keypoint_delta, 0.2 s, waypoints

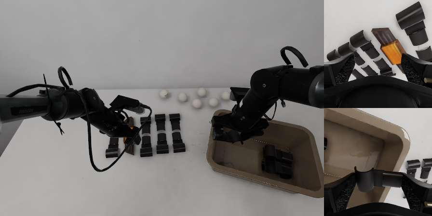R 187 456 290, -11 99 7, -99 -11 -2, 79. L -122 505 322, 29 94 19, -86 17 48, 79. Camera 586, -1 75 66, 100 2 0

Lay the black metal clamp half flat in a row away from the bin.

R433494511453505493481484467 L518479473565490517531472464
